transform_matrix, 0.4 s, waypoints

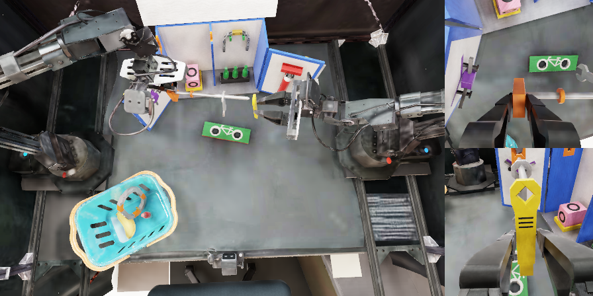R 82 -91 209, 21 96 -18, 98 -22 0, 19. L 133 136 232, -4 -17 -99, -21 -96 17, 14. Camera -182 14 814, 25 -1 -97, -5 -100 -1
right matrix: 0.036 0.976 0.213 0.082 0.175 -0.216 0.961 -0.091 0.984 0.002 -0.178 0.209; gripper: 0.019
left matrix: 0.976 -0.214 -0.044 0.133 -0.219 -0.962 -0.166 0.136 -0.007 0.172 -0.985 0.232; gripper: 0.014

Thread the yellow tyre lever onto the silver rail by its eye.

right matrix: 0.041 0.976 0.212 0.083 0.161 -0.216 0.963 -0.085 0.986 -0.006 -0.166 0.213; gripper: 0.007
left matrix: 0.975 -0.216 -0.044 0.133 -0.220 -0.961 -0.166 0.137 -0.007 0.172 -0.985 0.232; gripper: 0.000
